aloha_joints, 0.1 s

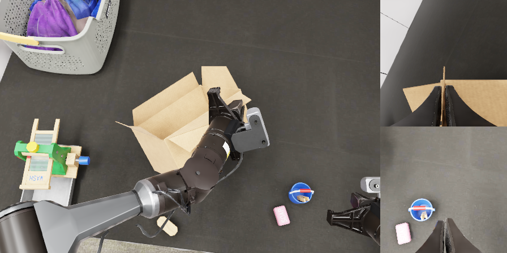R joints -8 49 -40 10 52 -20, 224 -315 214, 57 6 -82, 10 -100 0, 0. L joints -56 111 -79 83 34 -45, 387 -76 221, 85 -30 -44, -53 -41 -74, 3. Camera 85 -12 854, 36 4 -93, 12 -99 0
[-0.974, 1.931, -1.377, 1.449, 0.587, -0.784, 0.03, -0.138, 0.857, -0.689, 0.179, 0.903, -0.349, 0.00]

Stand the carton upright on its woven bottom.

[-0.946, 1.911, -1.366, 1.460, 0.565, -0.814, 0.00, -0.138, 0.857, -0.689, 0.179, 0.903, -0.349, 0.00]
